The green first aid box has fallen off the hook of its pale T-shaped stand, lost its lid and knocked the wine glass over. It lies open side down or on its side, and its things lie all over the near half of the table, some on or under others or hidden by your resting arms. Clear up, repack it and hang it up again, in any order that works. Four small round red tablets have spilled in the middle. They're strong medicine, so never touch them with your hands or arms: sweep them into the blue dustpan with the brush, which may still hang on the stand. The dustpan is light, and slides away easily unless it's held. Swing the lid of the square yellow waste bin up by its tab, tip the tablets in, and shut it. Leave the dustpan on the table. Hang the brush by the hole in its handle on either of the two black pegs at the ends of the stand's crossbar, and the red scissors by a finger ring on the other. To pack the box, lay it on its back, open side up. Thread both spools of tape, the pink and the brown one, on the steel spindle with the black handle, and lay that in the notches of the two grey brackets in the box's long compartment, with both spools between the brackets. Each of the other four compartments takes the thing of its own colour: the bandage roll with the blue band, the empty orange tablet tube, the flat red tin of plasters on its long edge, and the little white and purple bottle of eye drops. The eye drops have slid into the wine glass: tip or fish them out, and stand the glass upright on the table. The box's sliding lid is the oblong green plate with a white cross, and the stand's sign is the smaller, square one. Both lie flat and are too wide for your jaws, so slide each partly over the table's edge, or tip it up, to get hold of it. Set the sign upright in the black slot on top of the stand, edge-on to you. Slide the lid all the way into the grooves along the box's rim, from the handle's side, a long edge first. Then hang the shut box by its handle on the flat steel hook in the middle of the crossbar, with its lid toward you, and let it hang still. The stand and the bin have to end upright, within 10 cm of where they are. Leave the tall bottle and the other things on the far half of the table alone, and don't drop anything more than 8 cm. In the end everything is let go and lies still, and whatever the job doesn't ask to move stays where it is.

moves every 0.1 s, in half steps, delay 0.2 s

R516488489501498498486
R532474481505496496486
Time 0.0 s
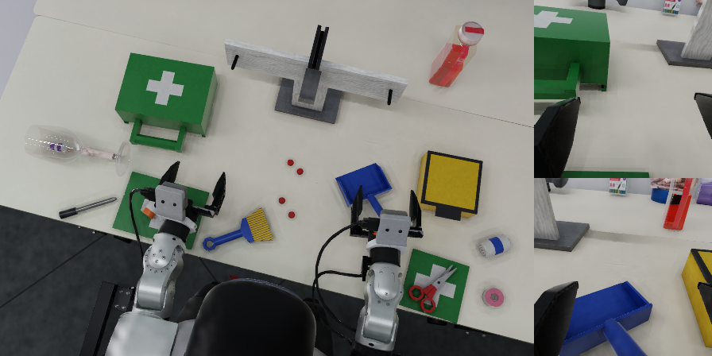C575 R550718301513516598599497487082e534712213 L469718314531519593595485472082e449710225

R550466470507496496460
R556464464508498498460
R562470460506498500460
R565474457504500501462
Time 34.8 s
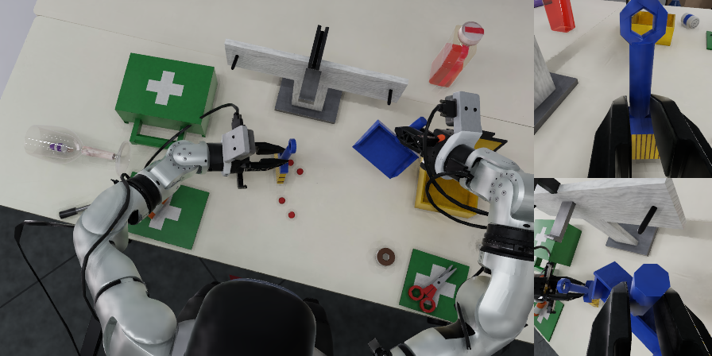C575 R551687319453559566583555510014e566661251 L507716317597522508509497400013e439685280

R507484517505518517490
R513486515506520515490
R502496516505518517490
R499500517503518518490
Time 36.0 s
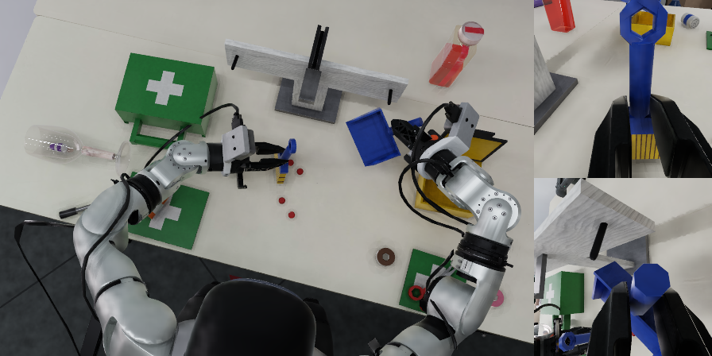C575 R551699324464555575564573477014e562681252 L507716317597522508509497400013e439685280

R479540498487510506490
R477540498487510506490
R479536498487508506490
R481534497487508506490
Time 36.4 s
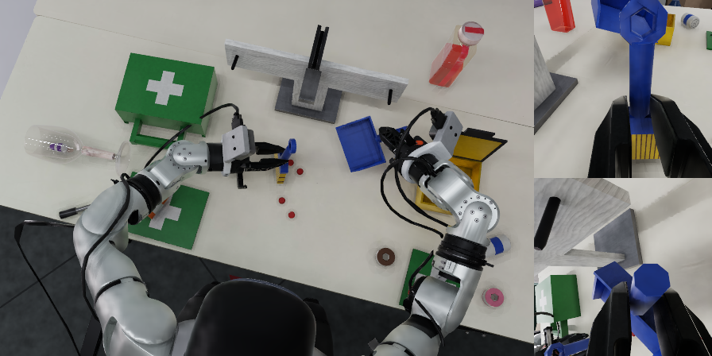C575 R548707324467561572559573466014e558688253 L507716317597522508509497400013e439685280

R480532495487506506490e467528509
R480530495487506506490e465528510
R484528494488506503490
R494528493487508499490
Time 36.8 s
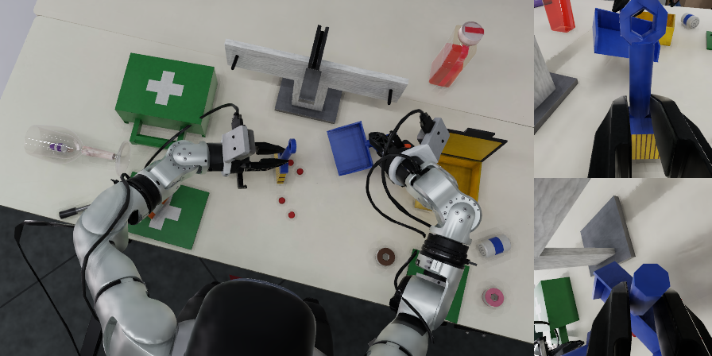C575 R543713323466565568553573457014e554692253 L507716317597522508509497400013e439685280

R486526494488508501490
R482522497490506501490
R482520497490506501490e467514509
R482518497490504501490e466512512
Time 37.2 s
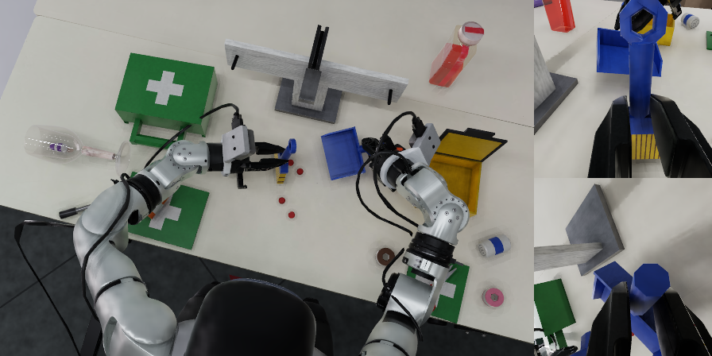C575 R542718322469570565549570448014e549695254 L507716317597522508509497400013e439685280

R486518496489504499490
R495516495491506496490
R487518497489504499490
R485516498489504499490
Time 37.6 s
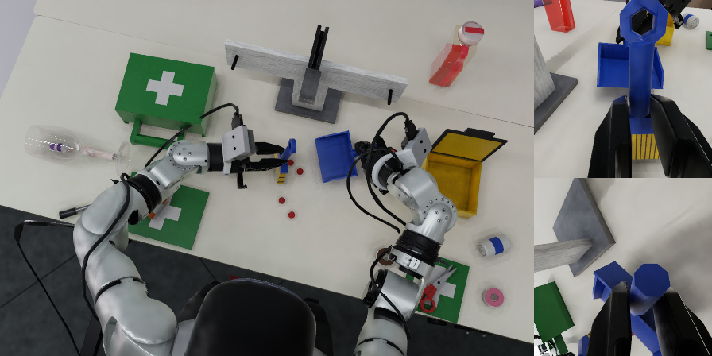C575 R540722322470574561545567441014e545696256 L507716317597522508509497400013e439685280

R489512499493502498490e477502508
R487508499496500499490e475502509
R491510498495500497490
R495510497495502497490
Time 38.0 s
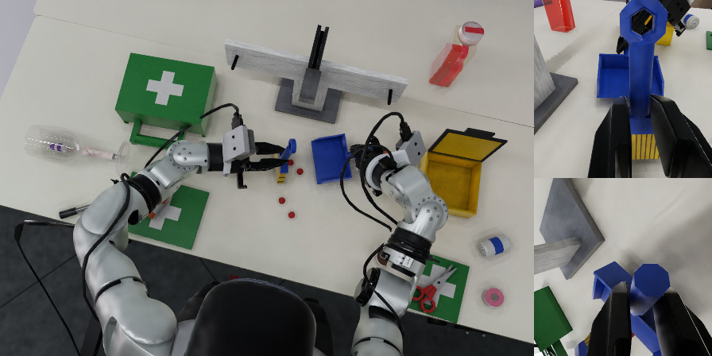C575 R538724321470576558541565436014e542697256 L507716317597522508509497400013e439685280

R489510499495500497490
R487510499493502498490
R487512497493502498490
R489504499
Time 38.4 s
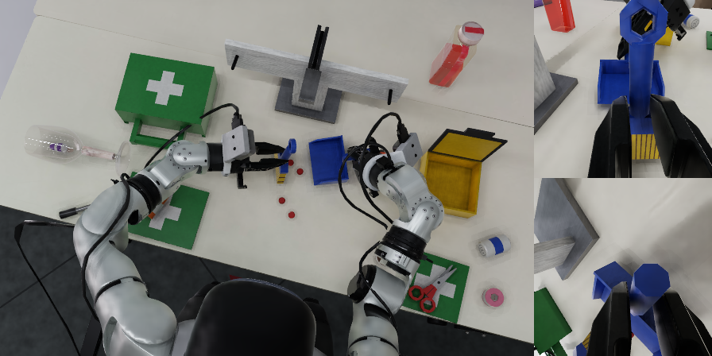C575 R537726321471578555539562432014e540697257 L507716317597522508509497400013e439685280

R494500502
R496498501501496496490
R494498502503496495490
R496496501503496495490
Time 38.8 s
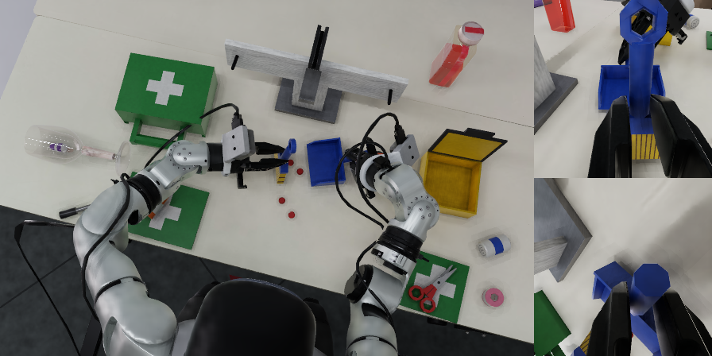C575 R537727320471579553537561430014e540697257 L507716317597522508509497400013e439685280

R495494504503496495490
R496498501
hold
hold
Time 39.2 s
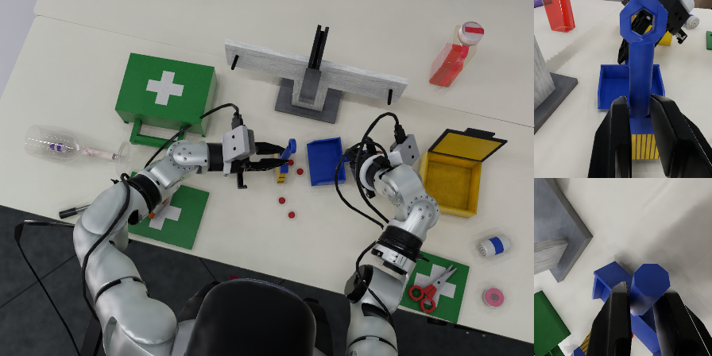C575 R536727321471579554538561430014e540697257 L507716317597522508509497400013e439685280

hold
hold
hold
R498504501501500496490
